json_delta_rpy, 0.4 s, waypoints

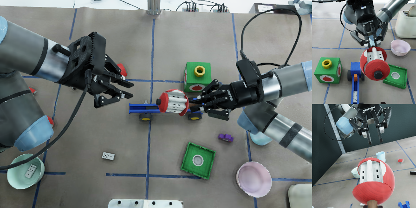R 396 -135 255, -19 93 -31, 96 10 -27, 16. L 410 51 323, 3 -68 -74, -100 -5 0, 26. Camera 195 -22 807, 35 0 -94, 2 -100 1

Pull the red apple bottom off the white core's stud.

{"right": {"position": {"x": 0.1, "y": 0.2, "z": -0.1}, "rotation": {"roll": 0.0, "pitch": 0.0, "yaw": 0.1}, "grip": 0.00}, "left": {"position": {"x": -18.1, "y": -22.5, "z": 12.3}, "rotation": {"roll": -2.3, "pitch": -0.1, "yaw": -2.0}}}
